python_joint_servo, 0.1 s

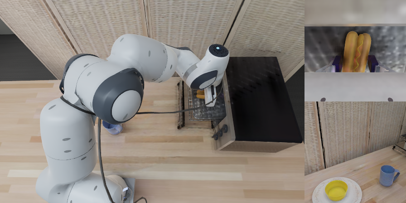R joints -15 32 -31 -111 21 139 -103, 447 -441 147, -1 -5 -100, -100 2 1, 48. Camera 0 -249 927, 46 8 -89, 4 -100 -7
arm.servo_j([-0.262, 0.567, -0.535, -1.932, 0.362, 2.426, -1.790])
arm.gripper.move(0.048)

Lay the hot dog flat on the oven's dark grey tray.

arm.servo_j([-0.275, 0.612, -0.524, -1.903, 0.370, 2.453, -1.792])
arm.gripper.move(0.042)
